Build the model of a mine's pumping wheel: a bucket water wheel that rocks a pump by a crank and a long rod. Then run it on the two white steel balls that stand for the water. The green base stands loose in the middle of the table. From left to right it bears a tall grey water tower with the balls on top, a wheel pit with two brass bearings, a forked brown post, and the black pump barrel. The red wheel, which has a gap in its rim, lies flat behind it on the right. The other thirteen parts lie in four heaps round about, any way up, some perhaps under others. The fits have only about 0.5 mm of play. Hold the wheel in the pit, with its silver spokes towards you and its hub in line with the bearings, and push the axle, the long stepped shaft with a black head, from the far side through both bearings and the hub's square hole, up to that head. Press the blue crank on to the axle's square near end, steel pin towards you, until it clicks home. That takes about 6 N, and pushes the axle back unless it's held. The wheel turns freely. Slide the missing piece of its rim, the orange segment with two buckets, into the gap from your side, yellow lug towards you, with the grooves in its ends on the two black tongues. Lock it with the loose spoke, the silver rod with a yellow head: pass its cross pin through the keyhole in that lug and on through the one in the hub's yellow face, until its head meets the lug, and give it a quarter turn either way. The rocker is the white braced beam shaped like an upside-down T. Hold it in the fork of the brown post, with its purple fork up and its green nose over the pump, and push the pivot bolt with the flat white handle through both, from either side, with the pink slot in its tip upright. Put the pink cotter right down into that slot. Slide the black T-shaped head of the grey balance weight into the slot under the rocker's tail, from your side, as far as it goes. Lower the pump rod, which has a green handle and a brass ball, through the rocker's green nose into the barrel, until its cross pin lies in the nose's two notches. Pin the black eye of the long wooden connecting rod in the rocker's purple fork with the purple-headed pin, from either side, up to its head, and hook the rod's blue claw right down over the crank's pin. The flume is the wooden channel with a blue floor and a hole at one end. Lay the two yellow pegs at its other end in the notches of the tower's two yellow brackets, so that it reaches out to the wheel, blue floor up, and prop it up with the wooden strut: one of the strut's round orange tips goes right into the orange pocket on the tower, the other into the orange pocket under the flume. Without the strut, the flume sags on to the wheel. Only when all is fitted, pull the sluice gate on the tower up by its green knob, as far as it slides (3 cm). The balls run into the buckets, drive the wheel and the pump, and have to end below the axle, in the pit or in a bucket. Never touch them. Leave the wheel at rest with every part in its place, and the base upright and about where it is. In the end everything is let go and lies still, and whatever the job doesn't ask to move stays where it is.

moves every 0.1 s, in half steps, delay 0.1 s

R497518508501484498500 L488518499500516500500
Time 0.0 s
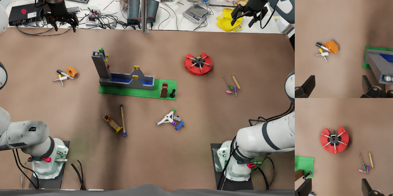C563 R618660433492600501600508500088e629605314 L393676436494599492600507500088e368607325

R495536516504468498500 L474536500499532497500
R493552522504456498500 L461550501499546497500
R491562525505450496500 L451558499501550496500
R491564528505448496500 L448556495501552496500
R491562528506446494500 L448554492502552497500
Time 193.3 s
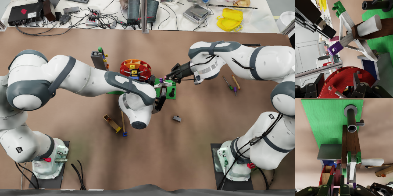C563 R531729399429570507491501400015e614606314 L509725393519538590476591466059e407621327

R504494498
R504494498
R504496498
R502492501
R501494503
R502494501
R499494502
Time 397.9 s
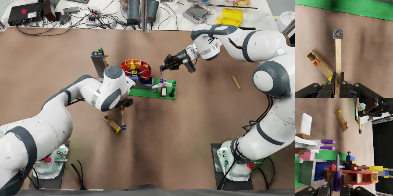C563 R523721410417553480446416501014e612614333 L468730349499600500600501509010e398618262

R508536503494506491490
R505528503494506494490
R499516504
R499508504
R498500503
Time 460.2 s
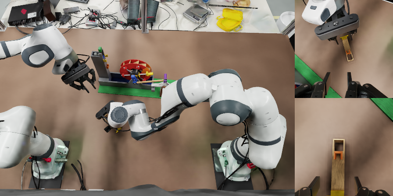C563 R453757334478595521568499573064e569635321 L429705364532591474416514447035e305633319

R504498498
R504498498
R503500499
R503498499
R504498501
R504500501
R504500501
R502510501
R498522503
R493532507
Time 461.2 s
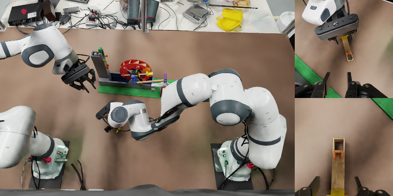C563 R453757334479596521568499573064e569635321 L429705364532591474416515447035e305633319

R487540508
R483548511
R478550512
R475540512
R471536512
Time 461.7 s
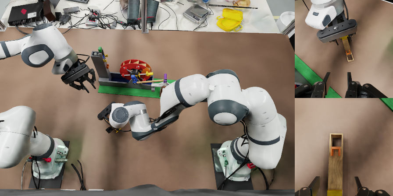C563 R455762334480596519568500573064e568637322 L429705364533591473416515447035e305633319

R470530513504500505500
R470528513504500505500
R470528513505500503500
R471530515507500504500
R470530513507498504500
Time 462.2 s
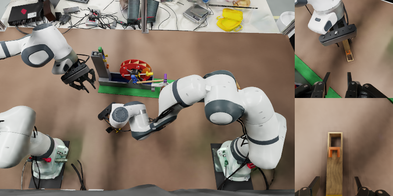C563 R454766335480596518569501573064e567640323 L429705364533591473416515448035e305633319

R471526512507498504500
R472520510507500504500
R475514510507500504500
R476512508508500503500
R476510508508500503500
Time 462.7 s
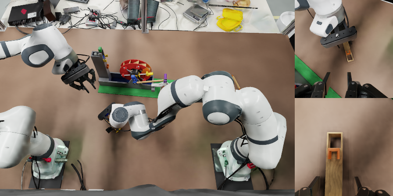C563 R453768335480596518568501573064e565642323 L429705363532591473416515448035e305633319

R476510508508500503500
R480512506
R486510503
R493506503
hold
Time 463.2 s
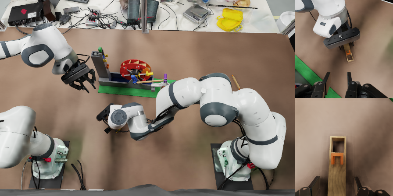C563 R450770336478595521568499573064e564644322 L429705363532591473416515448035e305633319

R502496504
R503496502
R504496501
R506496499
R506496499
R506496499
R506496499
R506496499
R506496499
R506496499
R506496499
R506496499
R506496499
R506496499
R504498501
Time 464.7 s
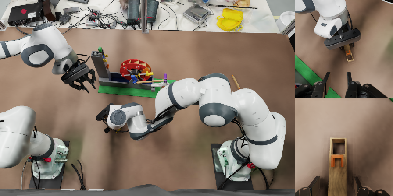C563 R450770336478595521568499573064e563645322 L429705363532591473416515448035e305633319

R506500499
R506500499
R504500501
hold
hold
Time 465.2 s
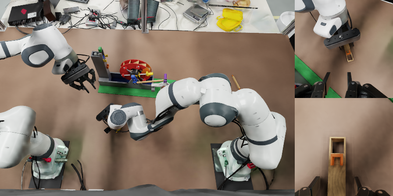C563 R450769336479595521568499573064e564644322 L429705363532591473416515448035e305633319

hold
hold
hold
R498502499499500502460
R498502499499500502460
R498502499499500502460
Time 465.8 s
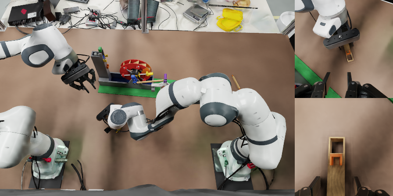C563 R451769336479595521568499573055e564644322 L429705363532591473416515448035e305633319

R498500499499500502460
R497500498499500502469
R498500499499500502470
R498500499500498500470
hold
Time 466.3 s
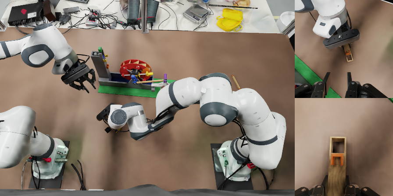C563 R450769336478595521568499573031e564644322 L429705363532591473416515448035e305633319

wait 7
R499486502
R499472502
R499450502
R501432503
R508414503498502499490 L500498514507488507500
R515402503496504499490 L498498528513476513500
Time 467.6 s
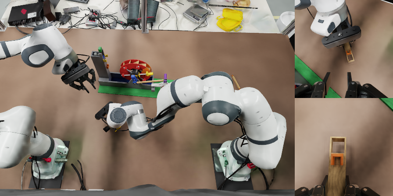C563 R449763336476595521568501574031e566641323 L429705363533591473416514447035e305633319

R520424499496504499490 L497498529514478514500
R529424503492508502490 L495500537521476516500
R535424502487510506490 L491504547526474519500
R538418504482512510490 L487508552529472521500
R531436504485510509490 L487514544525480521500
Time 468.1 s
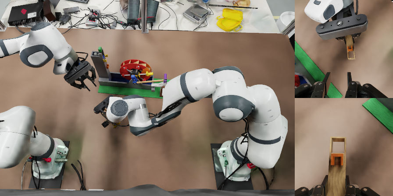C563 R450748338473594519570505571031e573633323 L431701366532593481424513436035e305631317

R532430507483510511490 L487516542525480521500
R531426504481512514490 L489516546526478519500
R532416502476514518490 L490514548527474520500
R529428503480512516490 L490514541524478518500
R533422508480512516490 L491510542525478517500
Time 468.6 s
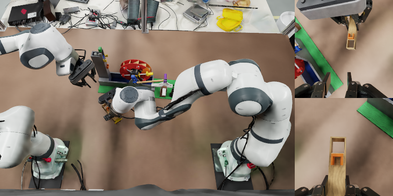C563 R454734339466593511573519565031e583624325 L430700370528596494433515427035e308627313

R535418509477514516490 L492508545527476518500
R535408509473516518490e570448477 L492506548529472517500
R528430509481512514490e553460475 L492510541523480515500
R530428513481514514490 L494508542524478514500
R531422508477516516490 L495506544527476513500
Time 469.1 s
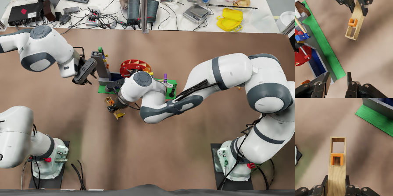C563 R459720341457590501575535556031e594617324 L431698375524597507444520419035e312623308

R529418510475516520490 L496504546529474514500
R534410520472518520490 L501498546533472512500
R538406525470520521490 L504496545534470510500
R533418522473518518490 L503500543529474510500
R536416521471518519490 L506498542532472509521
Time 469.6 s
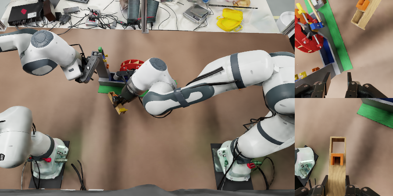C563 R464706343446584490574553541031e604611320 L432695380520595524460530414035e315619303

R540414519465518517490 L511494545534468506521
R532430514472514513490 L511498538529476507520
R533424519470514513490 L516494534531476504507
R533418519465516517490 L522492536533472500500
R534412520458518520490 L529486536539470495500
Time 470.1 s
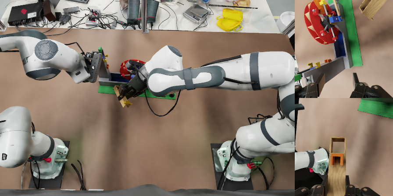C563 R471696346437574478571567521031e611607312 L435690384516589542477545413056e320616298

R537410527458518520490 L537484531542470491500
R537412527456518519490 L544484524541472489500
R536416526455516521490 L551486517539474485500
R533422526452514521490 L558490510538478479500
R531426525450512522490 L564492504537480477500
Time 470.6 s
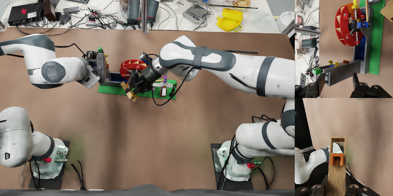C563 R480687350428560464566575493031e611605301 L442681386516574565503565424056e327612291

R530434527447510522490 L572498492534486474500
R530440527445510521490 L579504485531490470500
R526448527444508520490 L584512474528496468500
R521454526441506521490 L587522466524500468500
R506458523452504519490 L567530475516502479500
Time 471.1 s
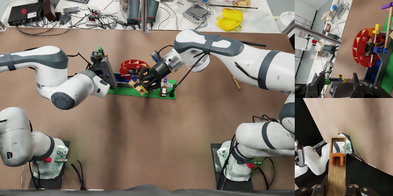C563 R490683353423543453560573468031e613605303 L456675382525553581529576442056e334609287

R504462527453504520490 L566538469510506481500
R505466529451504520490 L568542463507508478500
R503466528453502520490 L564544465506510480500
R507472533452502519490 L566554455503512481500
R507478536452502519490 L569562447502516479500
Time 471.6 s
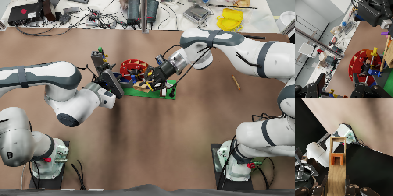C563 R495685355421527445557565450031e617606314 L467675374536540585545572447056e339607286

R507478533456500516490 L562562450499516483500
R500476529467500514490 L558568445495516485500
R493472524478500512490 L551568448495516489500
R488468521486500510490 L546566452494516491500
R487464520492500509490 L538562460495514497500
